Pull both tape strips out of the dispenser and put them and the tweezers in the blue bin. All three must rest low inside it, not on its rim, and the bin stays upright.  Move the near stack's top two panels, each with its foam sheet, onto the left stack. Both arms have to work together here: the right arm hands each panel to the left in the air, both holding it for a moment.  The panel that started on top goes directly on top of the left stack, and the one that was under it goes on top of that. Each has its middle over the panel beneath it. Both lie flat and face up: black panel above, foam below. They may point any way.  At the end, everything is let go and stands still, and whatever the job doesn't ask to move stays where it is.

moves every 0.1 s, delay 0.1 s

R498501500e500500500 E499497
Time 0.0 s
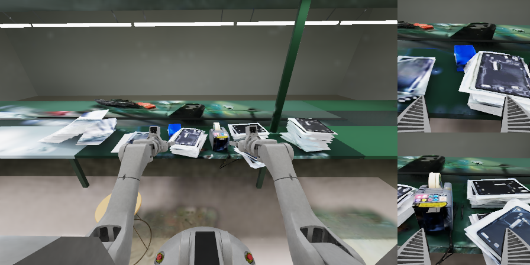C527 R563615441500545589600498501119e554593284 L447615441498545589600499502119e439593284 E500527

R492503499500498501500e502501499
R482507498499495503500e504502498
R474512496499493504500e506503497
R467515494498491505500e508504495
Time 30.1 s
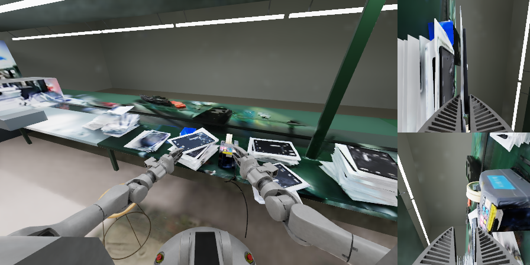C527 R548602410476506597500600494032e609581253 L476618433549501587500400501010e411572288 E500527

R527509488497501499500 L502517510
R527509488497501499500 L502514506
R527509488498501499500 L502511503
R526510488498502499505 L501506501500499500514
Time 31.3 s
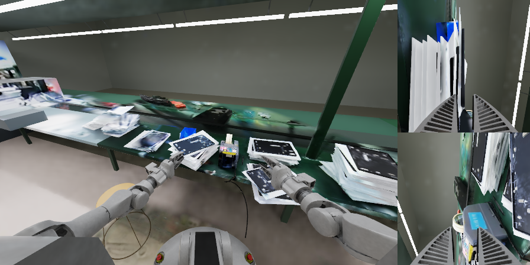C527 R580609399482515597502599485039e625564242 L474623431549499587499400500023e413573289 E500527

R527511487497501499500 L484503472
R526511488497501499500e500495483 L490493472499501501500
R524511488497501499500e496502480 L496483473499502501500
R516515487497501501500 L499485480
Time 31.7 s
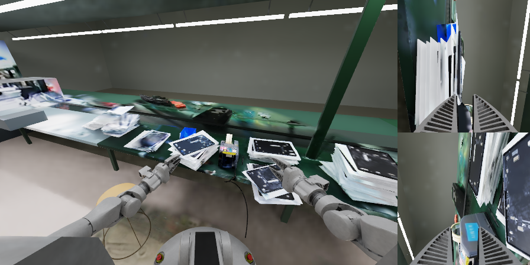C527 R591610396484518597503598483040e627559238 L471619421550499587500400500023e405572279 E500527

R513512489497501500500 L502485481499502500506
R516506492 L504478481499503500506
R518507492498501500500e496503487 L505473479500503500500
R511507494e493508487 L502485485
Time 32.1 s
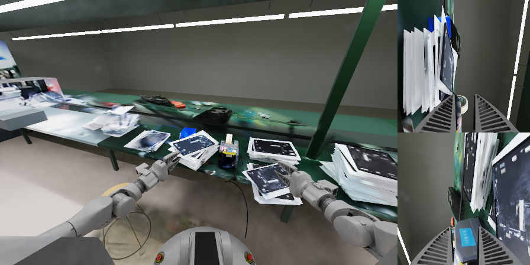C527 R597613393486520597503598480040e627558234 L473610413553499585499400499028e398569271 E500527

R511508492498501501506 L503486485499502500500
R515505493498501500506 L504478483499502500500
R518507492 L506473480499503501500
R511506494e497502492 L504486485
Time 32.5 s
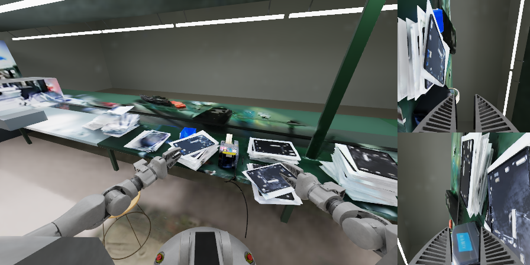C527 R602615390487522597502597478045e626559230 L476600407556499583499400499028e393565266 E500527

R515506493498501500500e497502491 L500498493
R523506490498502500500 L497503499
R526512488497502499500 L497502501
R524516488497502500500 L497502501
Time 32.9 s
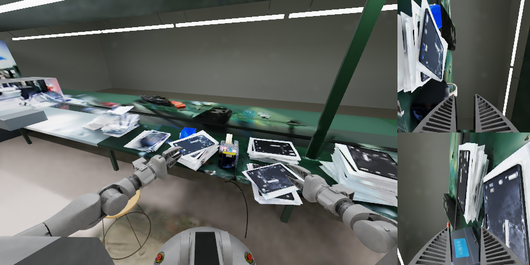C527 R610616388488524596503597476045e625559228 L477598404557500582500400500028e391562264 E500527

R520519491 L497502501
R517521493 L497502501
R514523495 L497501501
R513521497 L498501501
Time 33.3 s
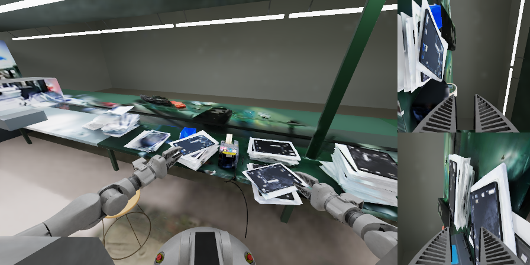C527 R618626384490527596502596473045e625559227 L476598404557500582500400500028e391562264 E500527

R510517499500500499500 L499501501
R508513500
R506511499
R506512499
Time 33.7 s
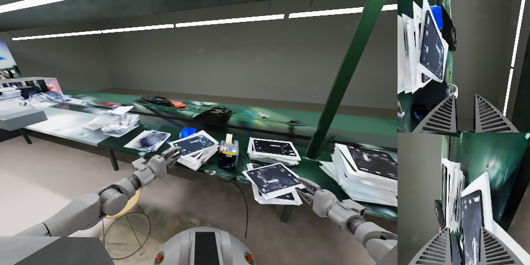C527 R621632383490527596503596473045e624562229 L476598404557500582500400500028e391562264 E500527

R506511499
R505508499
R503506499500501500500
R501504500
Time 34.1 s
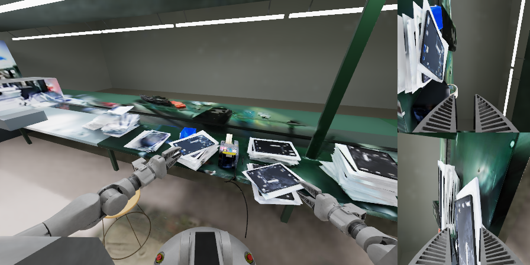C527 R623637382490527596502596473045e622564230 L476598404557500582500400500028e391562264 E500527

R501505500
R502506499
R502506499
R502505499
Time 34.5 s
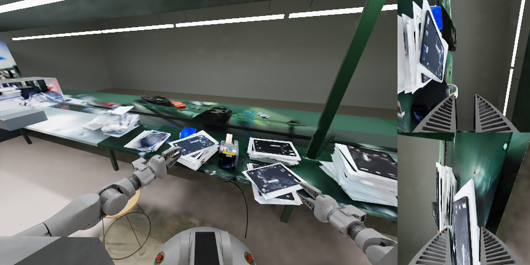C527 R624639382491528596502596472045e622566230 L476598404557500582500400500028e391562264 E500527

R502504499
R500503499
hold
hold
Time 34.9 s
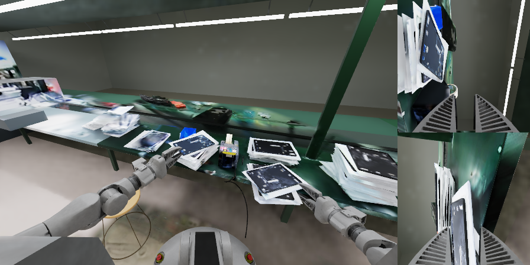C527 R625640382491527596502596473045e621566231 L476598404557500582500400500028e391562264 E500527

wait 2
R499501501
R500501502
R500502506500500500490
R499504508500500500489
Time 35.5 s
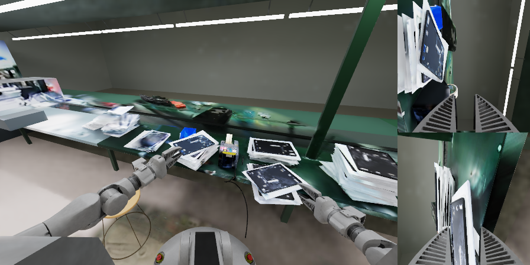C527 R625641383491527596503596473043e621567231 L476598404557500582500400500028e391562264 E500527

R499504510500500500483
R500504511500500500489
R500503513500500500490
R499502513
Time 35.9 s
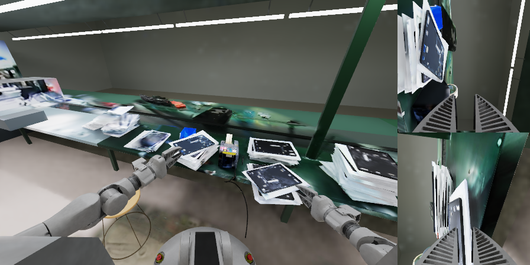C527 R624643386491528596503596472020e619570234 L476598404557500582500400500028e391562264 E500527

R498500514
R498499514
R498499514
R498499513
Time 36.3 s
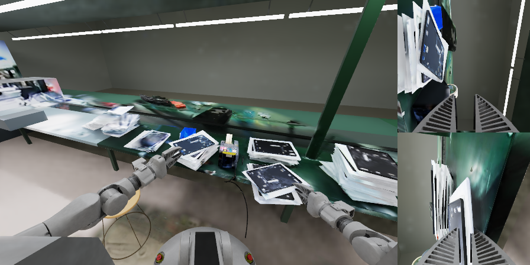C527 R623643392491528596503596473017e618573238 L476598404557500582500400500028e391562264 E500527

R498500508
R498500504
R498500501500499500484
R498500500500499500484
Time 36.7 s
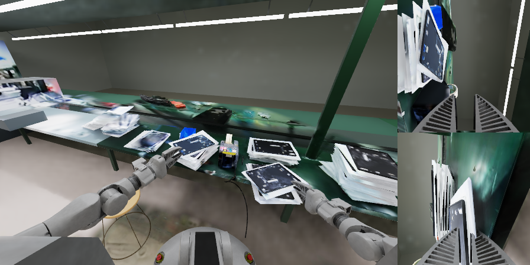C527 R623643394491528596503596472012e617574240 L476598404557500582500400500028e391562264 E500527

R498499500500500501489
R498500500500500500490
R499500500500500500490
R501497500503500500490
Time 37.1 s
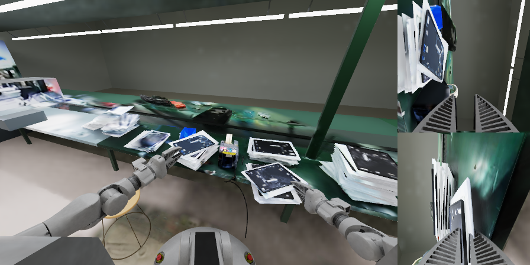C527 R623643394491527596503596473011e617574240 L476598404557500582500400500028e391562264 E500527

R501493500506500501490
R501487500511500502490
R501483500514500501491
R501482501515501501492
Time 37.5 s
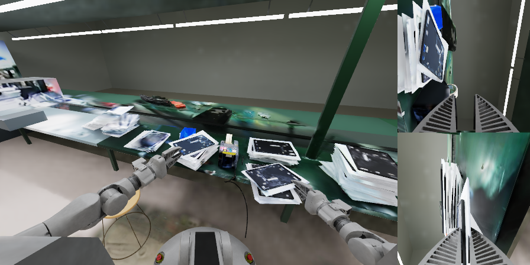C527 R623638393490514598502599486009e614577241 L476598404557500582500400500028e391562264 E500527

R501480502516501502493
R501486502510501502493
R501494503504501501493
R501496502
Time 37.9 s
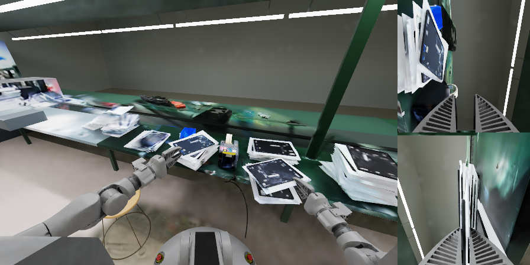C527 R623634393490501600500600499008e609581244 L476598404557500582500400500028e391562264 E500527

R501497502
R501498501
R500498501
hold
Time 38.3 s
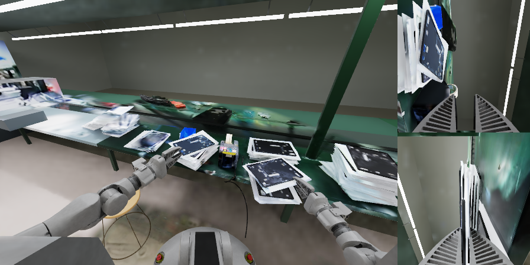C527 R623634394491500600500600500008e609581244 L476598404557500582500400500028e391562264 E500527

hold
R495492499
R491486498
R485473494499500500493
R477463491
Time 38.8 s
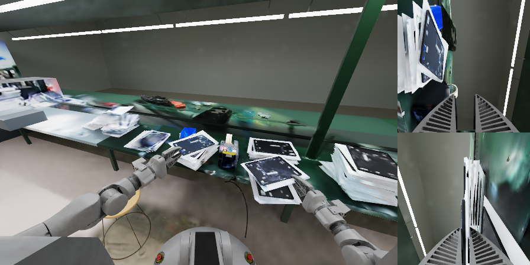C527 R619629394490499600500600501008e611580241 L476598404557500582500400500028e391562264 E500527

R468457488
R466459486499499500493
R466458487
R467458488
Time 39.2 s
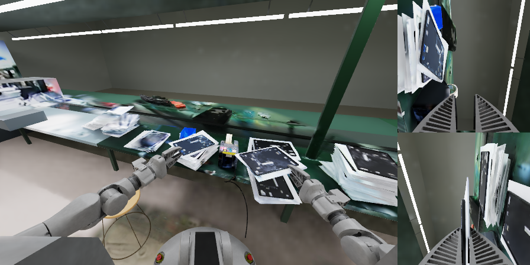C527 R606608390489499599500600501008e618570229 L476598404557500582500400500028e391562264 E500527

R467462489499499500493e513477485
R468467491e511481490
R469473496498498500493
R470477500
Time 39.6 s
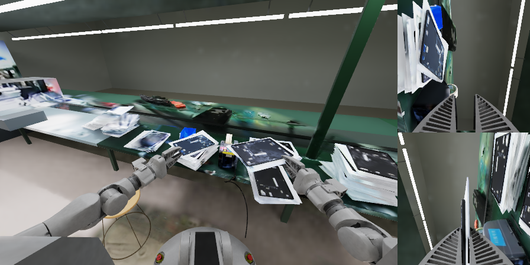C527 R594594388488499599500600501008e621564224 L476598404557500582500400500028e391562264 E500527

R471486504500498500493
R472491507
R474493511501498499493
R474492514
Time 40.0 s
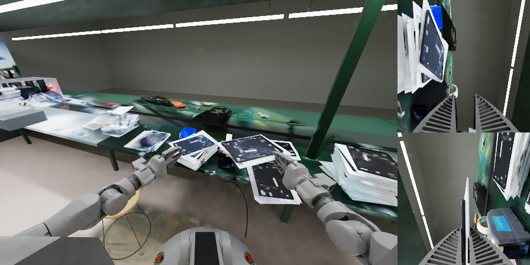C527 R582591389485501599499600499008e621565226 L476598404557500582500400500028e391562264 E500527

R474494514501498499493
R475491515
R475493514501499500493
R475492514501498501493
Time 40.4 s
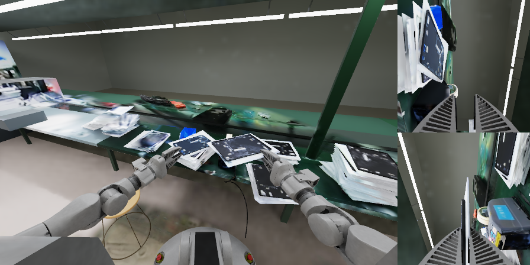C527 R569591393482501598500600499008e619570233 L476598404557500582500400500028e391562264 E500527

R476492514
R475494514501498500493
R476494514
R476495514501499500493
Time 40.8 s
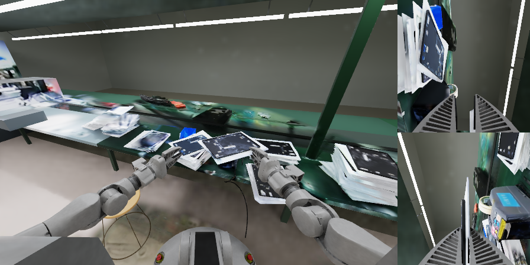C527 R558590398479501598500600499008e614576239 L476598404557500582500400500028e391562264 E500527

R476495514501499500493
R476495515501499500493
R477496516501499500493
R478497517
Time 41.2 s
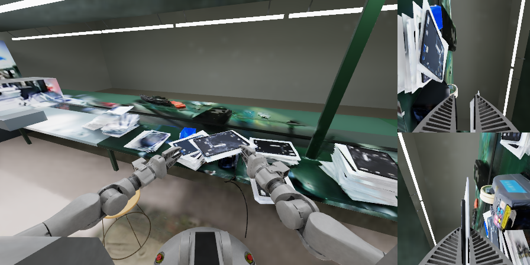C527 R548590402477501597500600499008e610581244 L476598404557500582500400500028e391562264 E500527

R480499518501499500493
R481499520
R482502522
R483502524500499500493
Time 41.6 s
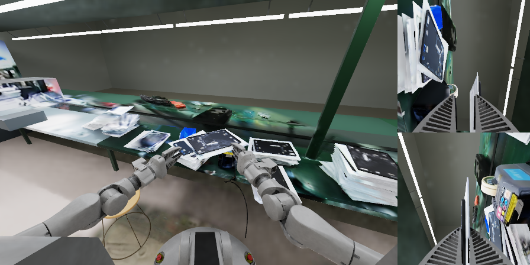C527 R540591408475500597500600500008e603586251 L476598404557500582500400500028e391562264 E500527

R484503525
R484504526
R485505525
R486503524
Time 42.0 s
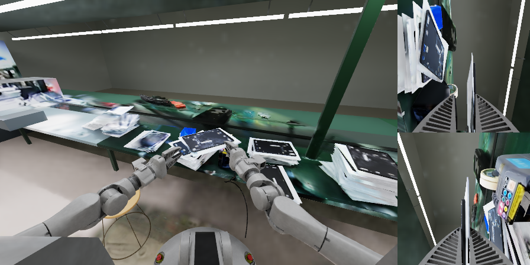C527 R533594418474501597500600499008e596589259 L476598404557500582500400500028e391562264 E500527

R487502520
R489501517501499500493
R491501515
R492502514
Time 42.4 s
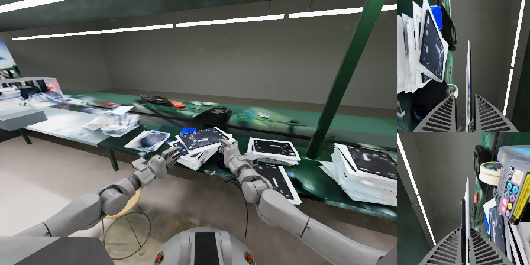C527 R529595425474500597500600500008e590590266 L476598404557500582500400500028e391562264 E500527

R494501508
R495501507
R495502507
R495502508
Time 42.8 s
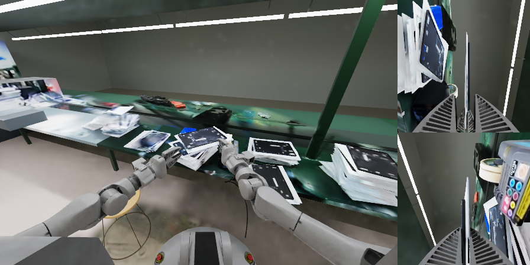C527 R526596428474500597500600500008e587590269 L476598404557500582500400500028e391562264 E500527

R496500505
R497500504
R496501504
R496501505
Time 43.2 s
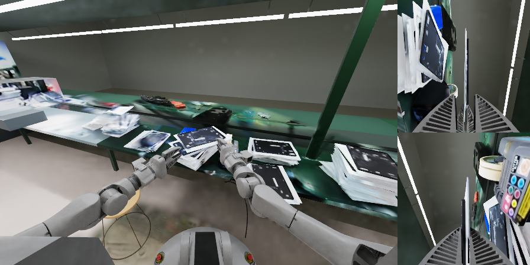C527 R525597430474500597500600500008e585591271 L476598404557500582500400500028e391562264 E500527

R496501506
R497500505
R498500502
hold
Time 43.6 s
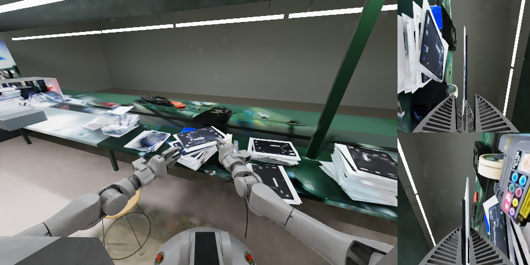C527 R524597432474500597500600500008e584591272 L476598404557500582500400500028e391563265 E500527

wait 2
L503500505
L507499510501499500500
L509498512
L509498512
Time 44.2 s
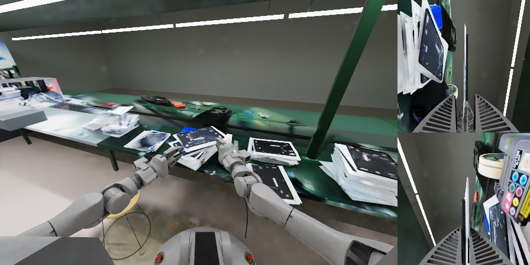C527 R524598432474500596500600500008e584591273 L478598406556500583500400500028e392564266 E500527

L508498512
L507498512
L504498508
L504498507
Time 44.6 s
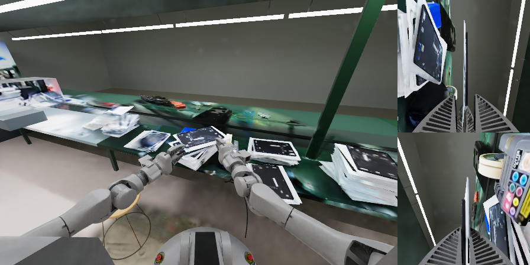C527 R524598432474500596500600500008e584591273 L481597411556500583500400500028e395566269 E500527

L505500507
L505500507
L503499504
L503499504500500500496
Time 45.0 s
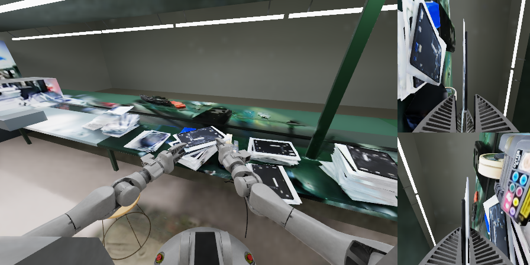C527 R524598432474500596500600500008e584591273 L482598413556500583500400500028e396567271 E500527

L504500504
L504500505
L504500506
L503500504
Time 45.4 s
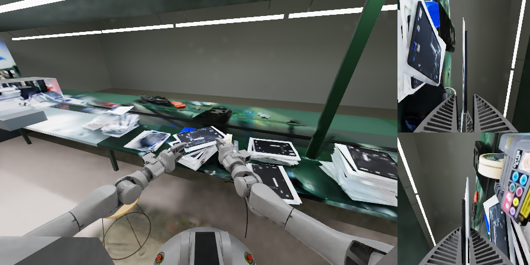C527 R524598432474500596500600500008e584591273 L483597415556500583500400500024e397568272 E500527

L502500501500500500476
L502501500500500500476
L501500500500500500491
L501500499500500500491
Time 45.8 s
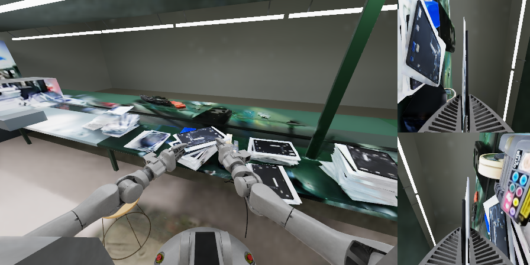C527 R524598432474500597500600500008e584591273 L484597416555500583499400500009e398568273 E500527

L501500499500500500491
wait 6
R499500500500499500514
R499500500500499500514
R499500500500500501512
R503501501
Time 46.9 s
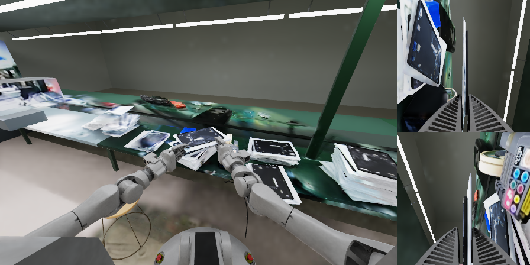C527 R523597432473500596500600500020e584591273 L484598416555500583500400500009e398568273 E500527

R503501501
R503502501
R502501501
R504501492500500500507 L500500501
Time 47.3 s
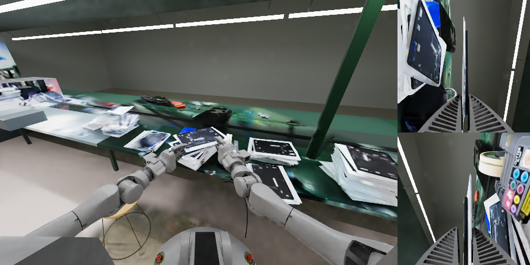C527 R523597432473500596500600500020e584591272 L484598416555500583500400500009e398569273 E500527

R506500484500500500507 L500500502500499500491
R508501476 L499506509500494500491
R509502472 L498510515500490501491
R507503475 L500516519500486500491
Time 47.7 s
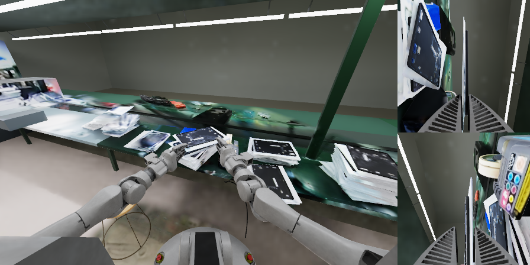C527 R525597426473499596499600500026e587591267 L484599418551500586500400500009e401571274 E500527

R506503479 L499517522500484500491
R504501488 L499521522499484499491
R503501495 L498519521500486499491
R502500499 L498523516500490499491
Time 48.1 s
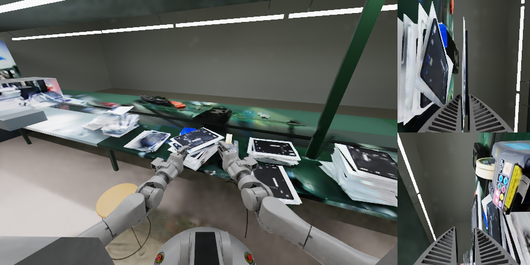C527 R527597419473500596499600500026e591591262 L484607425533500594500400500009e412580276 E500527

L498524512500493500491
L498525508500495501491
L498523505501497500491
R502500502500498495500 L498519504
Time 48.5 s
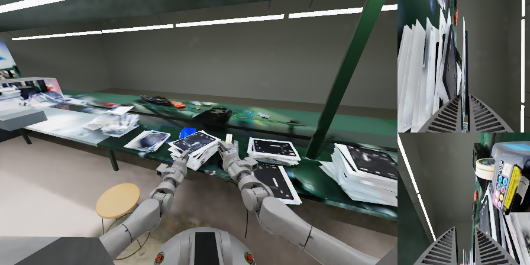C527 R527598419473500596499600500026e591591262 L484617429525500597500400500009e421584279 E500527

R504501504500496491500 L499516502
R505500507500494487500 L500508501499499500514
R507501508500492483500 L499504501
R507501509501491481495 L499502501500500500515
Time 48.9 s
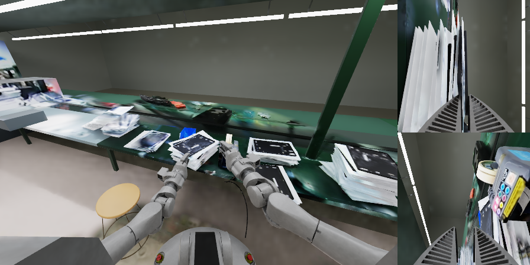C527 R530598421467505594516599500026e598587265 L484621429524500597499400500019e424584280 E500527

R507503509500491481495 L498502501500500500506
R508504510500492481495 L498503496
R509503510500491481500 L496503491
R509503510500491481500 L493504480
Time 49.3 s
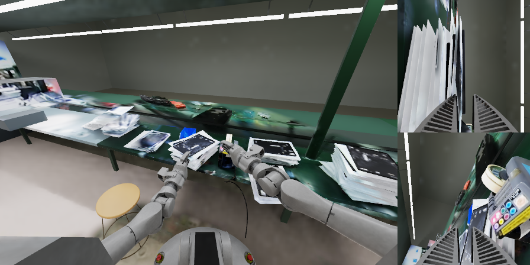C527 R532600424459514590538592503020e606580270 L484621428525499597499400499024e423584279 E500527

R509502510500492481500 L489504474
R509503509500492481500 L490504471
R509502510500491481500 L492502471
R510502510500491482494 L503492478497499502500
